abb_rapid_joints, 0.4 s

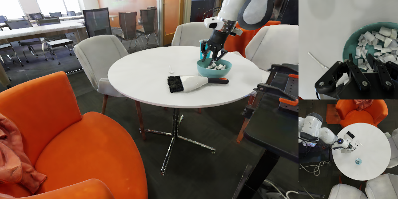R joints -23 33 -2 -141 -33 190 -76, 489 -143 69, 27 -3 -96, -96 11 -27, 43. Camera 186 618 359, 59 -58 -56, -73 -68 -6
MoveAbsJ [-22.9,32.6,-1.9,-140.6,-33.1,189.7,-75.7], vmax, fine, tool0;
g_MoveTo 43.2;

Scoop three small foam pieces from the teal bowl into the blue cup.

MoveAbsJ [-21.4,33.6,-3.6,-140.9,-33.1,191.6,-75.7], vmax, fine, tool0;
g_MoveTo 43.4;
